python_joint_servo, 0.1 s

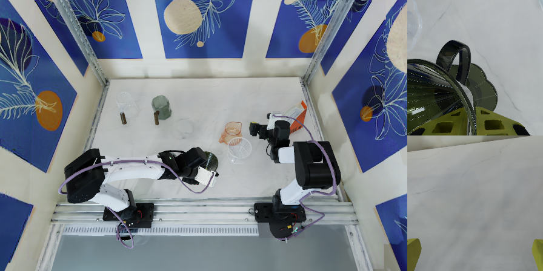R joints 1 88 22 41 -7 6, 386 -280 82, 89 14 -43, 8 -99 -14, 93. L joints -66 80 43 -21 -2 51, 144 3 73, 24 -46 -86, -85 33 -41, 5. Camera -207 -15 950, 52 2 -85, 0 -100 -2
right.servo_j([0.014, 1.542, 0.388, 0.712, -0.125, 0.106])
right.gripper.move(0.093)
left.servo_j([-1.145, 1.401, 0.747, -0.364, -0.037, 0.892])
left.gripper.move(0.005)

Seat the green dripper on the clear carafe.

left.servo_j([-1.148, 1.400, 0.753, -0.388, -0.044, 0.892])
left.gripper.move(0.000)
